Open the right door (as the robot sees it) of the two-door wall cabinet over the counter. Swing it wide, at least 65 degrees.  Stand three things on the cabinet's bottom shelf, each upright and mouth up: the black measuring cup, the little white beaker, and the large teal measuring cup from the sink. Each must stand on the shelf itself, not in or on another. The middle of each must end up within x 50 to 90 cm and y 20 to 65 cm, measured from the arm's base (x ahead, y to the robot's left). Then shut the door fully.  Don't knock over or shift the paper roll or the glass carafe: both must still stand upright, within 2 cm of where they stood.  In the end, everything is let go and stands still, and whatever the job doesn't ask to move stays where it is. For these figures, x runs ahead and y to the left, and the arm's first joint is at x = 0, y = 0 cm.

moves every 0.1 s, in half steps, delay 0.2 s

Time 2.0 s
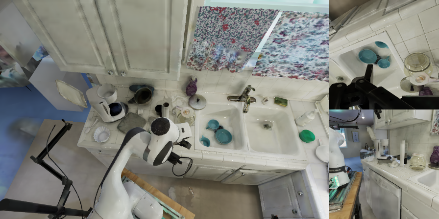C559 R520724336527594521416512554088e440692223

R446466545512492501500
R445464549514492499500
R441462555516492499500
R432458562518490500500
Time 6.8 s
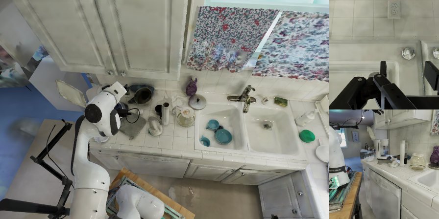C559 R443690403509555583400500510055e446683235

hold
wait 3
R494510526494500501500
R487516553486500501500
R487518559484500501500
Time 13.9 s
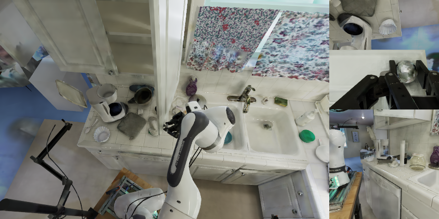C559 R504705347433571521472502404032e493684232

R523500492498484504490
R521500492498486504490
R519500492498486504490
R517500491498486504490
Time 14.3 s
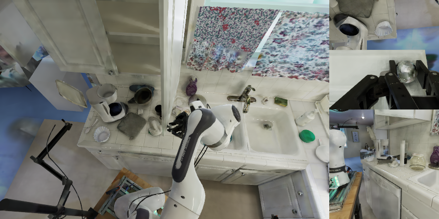C559 R508705346432572518476502403032e495683236

R513500493498488504490
R507498495498490504490
R503498494498492504490
R500498496498492504490
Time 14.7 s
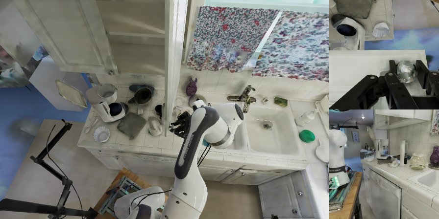C559 R510705346432572515479501402032e496682238

R498498496498492504490
R498498496499492506490
R496498496499494506490
R494500495500494504490
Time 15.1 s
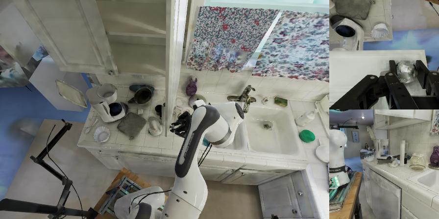C559 R511705345432572514480500402032e496682240

R492500497
R492500497
R492500497
R492500497
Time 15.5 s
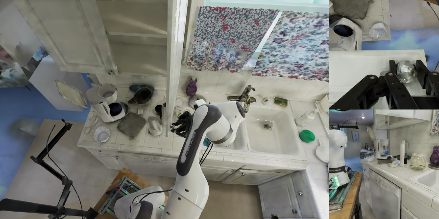C559 R511705345431572513481500402032e497682241

R492500497
R494500497
R494500497
R496500498
R496500496
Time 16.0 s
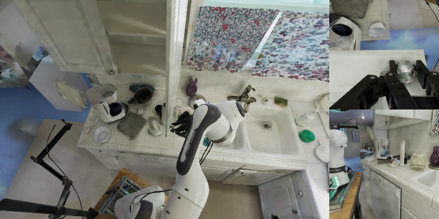C559 R511705345431571512482499402032e497681241

R498500496
hold
R498500496502500502524
R498500496502502502524
R500500496502502500524
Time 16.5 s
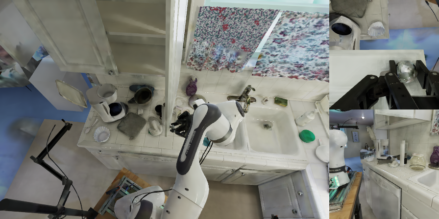C559 R510705345430571511484499401036e497682241

R504498502502504500516
R507496507502506498507
R507496509502506498500
R507498511500506498500
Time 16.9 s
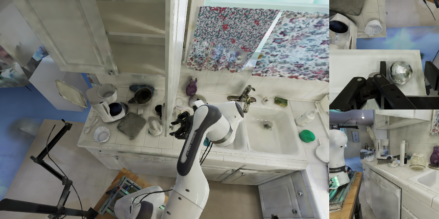C559 R509705344429570510485500401056e497682240

R505498512500506498500
R503498512
R501498510
R501500506
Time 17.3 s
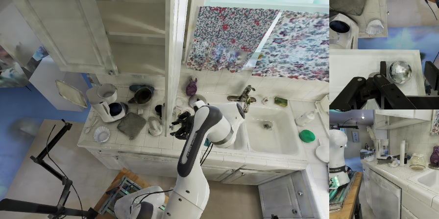C559 R510705344430570512483500401056e497682240

hold
R520482498
R541464494498502496500
R561458491495508490500
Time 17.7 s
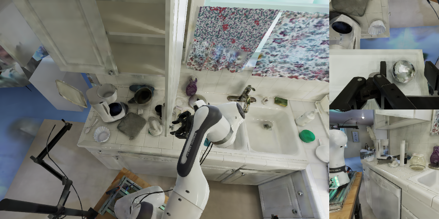C559 R510705345430570513482500402056e497682240

R570458486487512483500
R570484486482518474500
R568510486477522466500
R559548487475526462500
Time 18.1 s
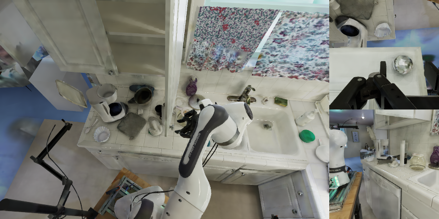C559 R519699344435574518474501403056e496681242

R555572489478530460500
R539564493485522471500
R529576493488520477500
R523586490492520477500
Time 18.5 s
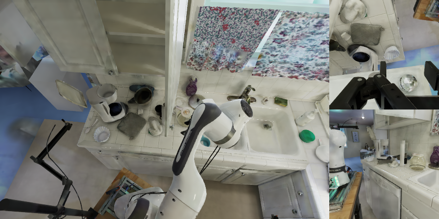C559 R526706344452586518461497408056e493680241

R521594488494522477500
R513600485498520480500
R510602483502520480500
R510606483502520482500
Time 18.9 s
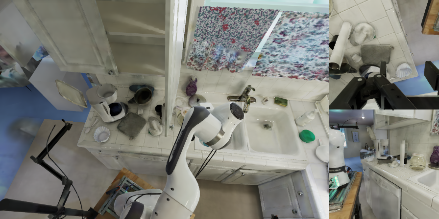C559 R530718345463591519450497413056e488680237

R504580482503514486500
R503580484505512486500
R505582488507514487500
R507594489507516485500
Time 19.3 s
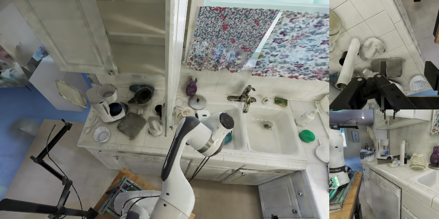C559 R532731344470593523442502419056e485682231

R503574486505510488500
R501578488505510488500
R503580492507512489500
R505592494509516489500
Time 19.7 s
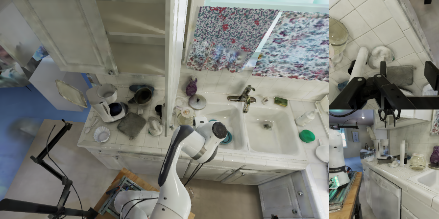C559 R533743345476593528436507424056e482684226

R503574492507510491500
R499576494509510493500
R500578498511512493500
R500590500511516493500
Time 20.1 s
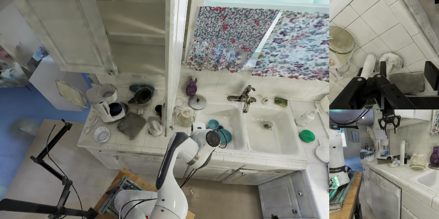C559 R534754346482592533430512429056e480686223

R500572496509512495500
R496574502508512497486
R493576509508514497486
R493588513510516499488
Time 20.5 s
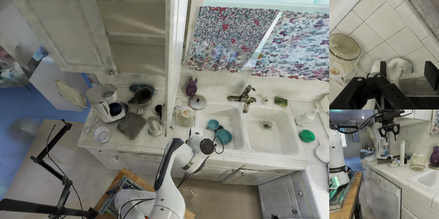C559 R534766347486591539424516437054e479686222

R493572507506512499500
R491574515504512500500
R486574527504516502500
R480584538504518504500
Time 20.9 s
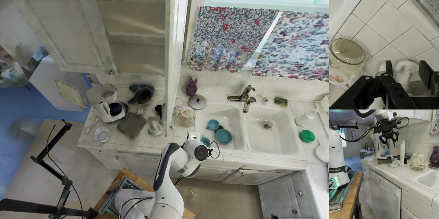C559 R532776349490589545419519445042e480685223

R481566532502512504500
R476564540499514506500
R474562548499518508500
R465568559499520510500
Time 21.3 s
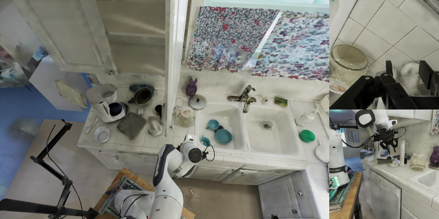C559 R530786354492588548413518453042e483683229

R474556544497514506500
R470554547497514506500
R467548555497518506500
R456550564497520508500
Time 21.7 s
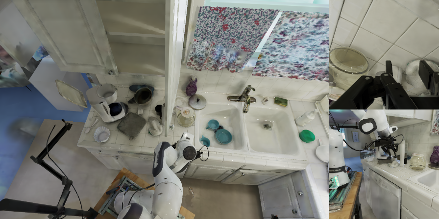C559 R525793361493587549408514463042e487679239

R465542549495514506500
R463540553496516504500
R463534559498520504500
R454532570498522504500
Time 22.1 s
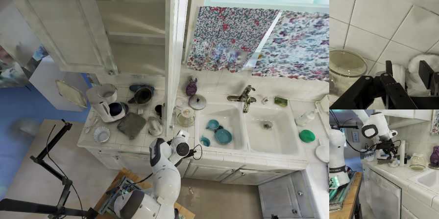C559 R517799369495587550404509475042e490677252

R465526559498514502500
R462522561498516498500
R460520567498520498500
R449518574500524498500
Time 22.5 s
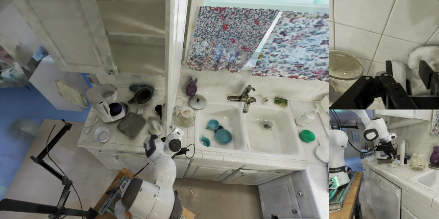C559 R511803376497586550401506484042e490676262

R462516561500516498500
R460512563501518494500
R458508566503522494500
R447506574505524492500
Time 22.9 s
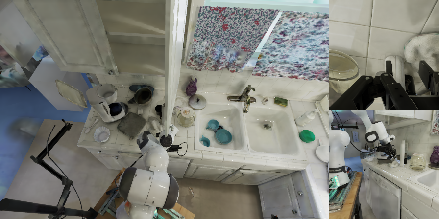C559 R502805385502586551400504498042e485675275

R460504561505518492500
R460502565507518489500
R462500569509520487500
R453500574509524489500
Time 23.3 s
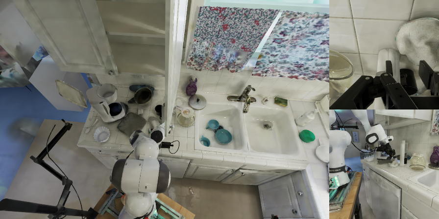C559 R494805392508584553400504509042e476676284

R448504582509526487500
R444502591511528485500
R445500595514528483500
R453500602516526481500
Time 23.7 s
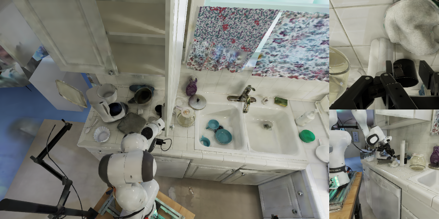C559 R487805401517581556403504524042e461679291

R458500607518526482500
R467502599516522481500
R473504600516522483500
R477506598515520485500
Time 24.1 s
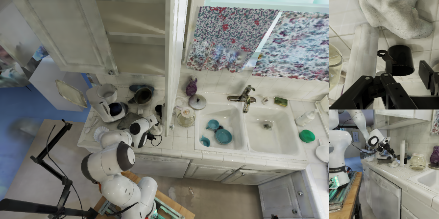C559 R480804414529575559408505539042e440688298

R481506583511514487500
R485506577509510489500
R488504567507508491500
R488502561507506495500
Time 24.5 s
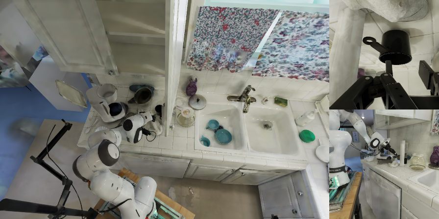C559 R478805424538568562413506548042e425699303

R490500549503504494500
R492500543502502496500
R492498539
R493498537500502496500
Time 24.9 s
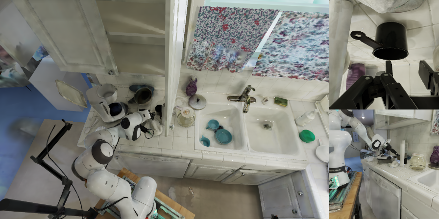C559 R477806430542565563415505552042e418707305

R493498535
R493498535500502498500
R491500535
R491500531500500498500
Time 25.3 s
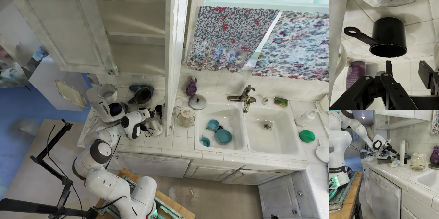C559 R477806434544563564416504554042e416711307

R492500525
R492498519
R491498515
R491498515
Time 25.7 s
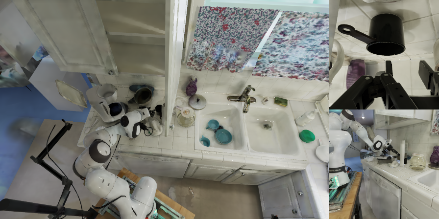C559 R477806436545562564416503555042e415713308

R491498511
R495498508
hold
hold
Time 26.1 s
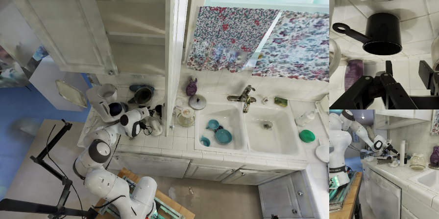C559 R476806437544563564416504554042e414714308

hold
hold
hold
hold
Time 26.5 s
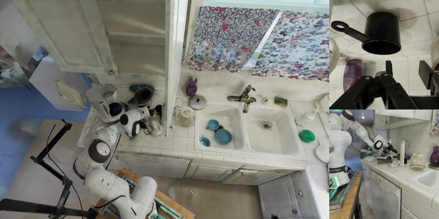C559 R476806438544563564416505554042e415715309

R513516517
R523534538
R535550555
R542558570
R538556570
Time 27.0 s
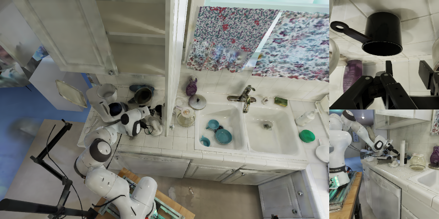C559 R479809440545564563416505554042e416717312

R530552565
R515546552
R504540541
R499534532504496498500
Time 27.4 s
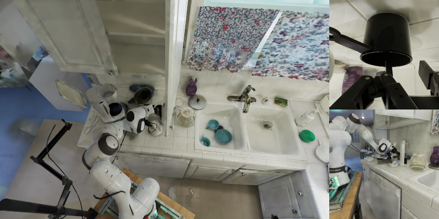C559 R485817448545565562417505555042e421723321

R497532528504496498500
R498522522504496498500
R496512518506498499500
R497506514506498499500
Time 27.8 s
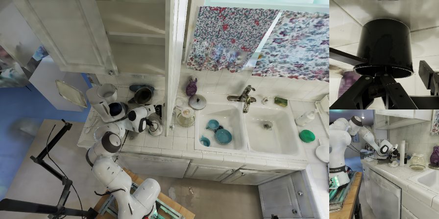C559 R486822451545565561416507555042e422727324

R495502512506498501500
R495500510506498501460
R495498508506498501460
R495500506504498500460
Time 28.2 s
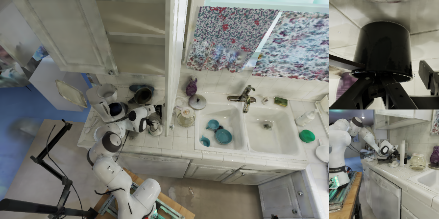C559 R486822452545564562416507554039e422728325

R498502504502500502471
R498502502502500502481
R498500500500500502490
R498502498500500502490
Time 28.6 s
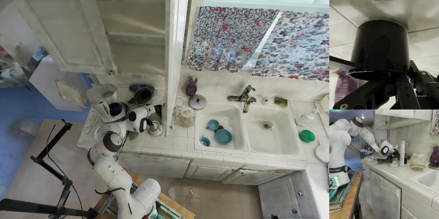C559 R486822453545563564416506554010e423729326

R498504496498500502490
R498504496
R498504496
R498504496
R498504496
R489480493
R479458490
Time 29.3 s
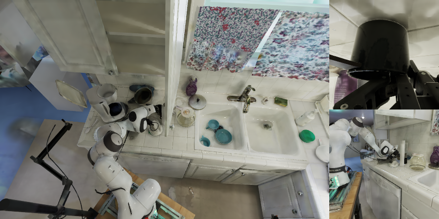C559 R486822453545563564416505554010e423728326

R469436487
R465418485
R476432480
R488452479
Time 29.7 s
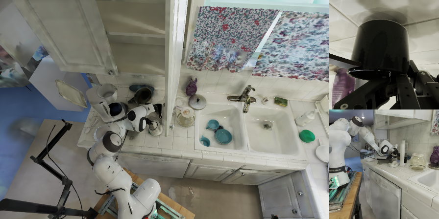C559 R482817454544563565415505553010e422726324

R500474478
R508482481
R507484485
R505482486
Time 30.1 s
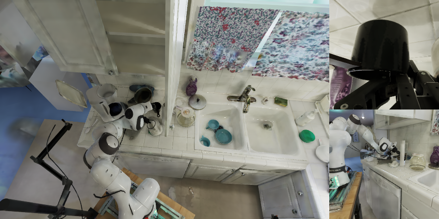C559 R480814453543563564415504553010e420723321

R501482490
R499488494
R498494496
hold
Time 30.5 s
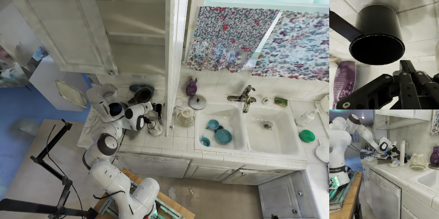C559 R481811451545563563416506554000e419723320

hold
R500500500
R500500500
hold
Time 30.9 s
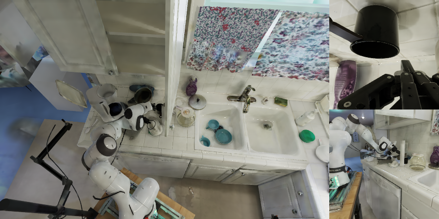C559 R481811451545563563416506554000e419722319

hold
R506504505500500500540
R513508509500498500540
R519512514498498500540
R524516518498496502530
R522518524500496502520
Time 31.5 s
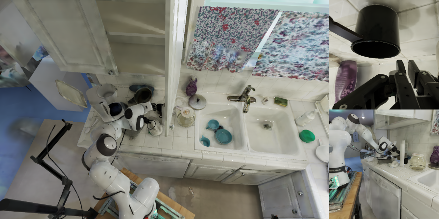C559 R482812451545564563416506554021e420722320

R520518528500494502511
R513524531502494500500
R507528529502492498500
R502524526504492498500
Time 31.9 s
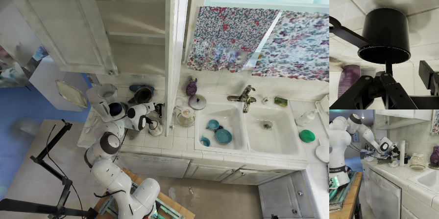C559 R486815451544566561417505555042e423722322

R502524526504494496500
R502524524504494496500
R504524524505494494500
R506522525505494494500
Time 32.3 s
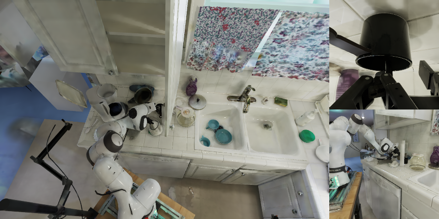C559 R486818452543566561416504554042e425723324

R510524525505494494500
R510526527505494494500
R512528527505496492500
R512524525505496492500
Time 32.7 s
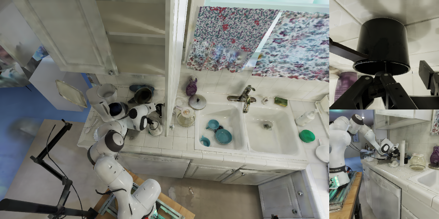C559 R486820453542567561416504554042e426723325

R510520525505496492500
R508516523505496492500
R508514521505496494500
R508512521505496494500
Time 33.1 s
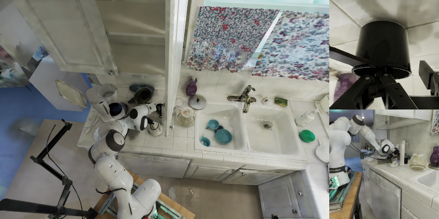C559 R486821453542567561416504554042e426725326

R508512521505496494500
R509512517505496494500
R505510512502498496500
R501506506
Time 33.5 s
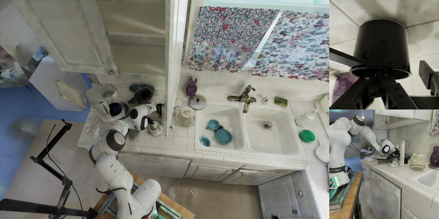C559 R487822455543565563415505553042e426726327

R498500504
R496496502
R498494498
R500496496
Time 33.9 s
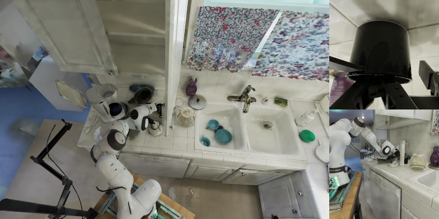C559 R487823456543564563415506552042e427729329

R503496494
R503496494
R503496494
R501496494
R501496494
R501498494
